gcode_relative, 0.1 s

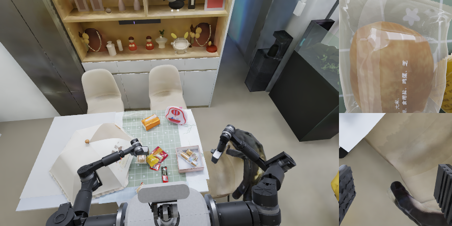R 406 -373 169, -1 -1 -100, 73 -68 0, 55. L 548 190 46, 13 -1 -99, -8 -100 0, 80. Camera -103 -16 1342, 64 -4 -77, -9 -100 -2

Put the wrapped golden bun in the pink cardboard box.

T1 G91 G1 X0.0 Y0.0 Z0.0 A0.0 B0.0 C0.0 S55.7
T2 G91 G1 X0.0 Y-0.1 Z-0.6 A0.1 B0.0 C-0.1 S80.0
